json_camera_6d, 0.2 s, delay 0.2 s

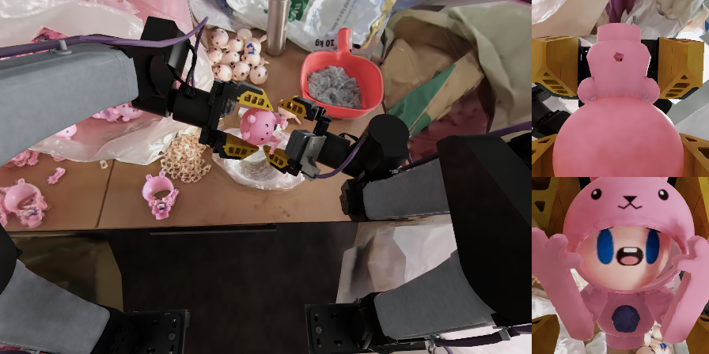R 19 -90 469, -90 -40 15, 31 -86 -42, 76. L -12 -82 421, 94 25 24, 33 -86 -39, 62. Camera 547, 4 -43 -90
{"right": {"position": [0.019, -0.090, 0.469], "rotation": [-0.297, 0.331, -0.896, 0.307, -0.855, -0.418], "gripper": 0.076}, "left": {"position": [-0.012, -0.082, 0.421], "rotation": [-0.112, -0.446, 0.888, 0.332, -0.859, -0.389], "gripper": 0.062}}

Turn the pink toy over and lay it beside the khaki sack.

{"right": {"position": [0.013, -0.096, 0.476], "rotation": [-0.316, 0.294, -0.902, 0.327, -0.858, -0.395], "gripper": 0.075}, "left": {"position": [-0.012, -0.082, 0.421], "rotation": [-0.113, -0.446, 0.888, 0.331, -0.859, -0.389], "gripper": 0.056}}
